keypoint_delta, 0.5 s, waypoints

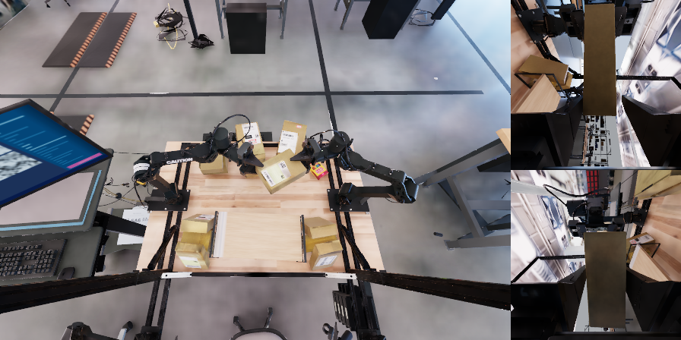R 142 667 350, -96 -1 -29, 0 100 -5, 48. L 15 660 318, 85 1 -53, 2 -100 1, 55. Camera 1051, -1 90 43, 100 1 0

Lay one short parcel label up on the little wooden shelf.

R500500500500519499500481501 L496501503502486500499516499
